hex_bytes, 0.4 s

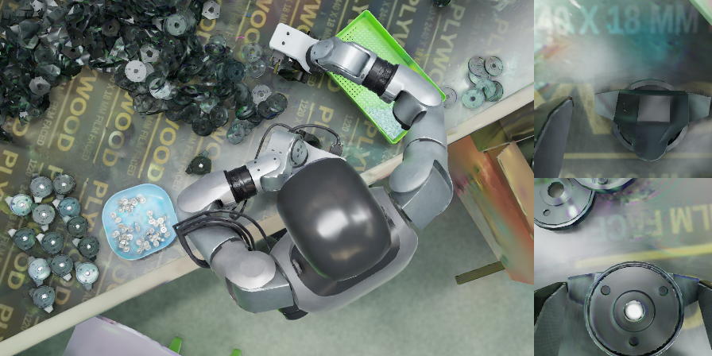R 52 1164 332, -46 86 21, 43 1 90, 60. L 94 1165 109, 34 93 -13, -35 -1 -94, 74. Camera 1195, 1 100 8, 100 -1 0

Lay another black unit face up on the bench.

7F07FE86B8008008005FE7EE80C8768008008001D0
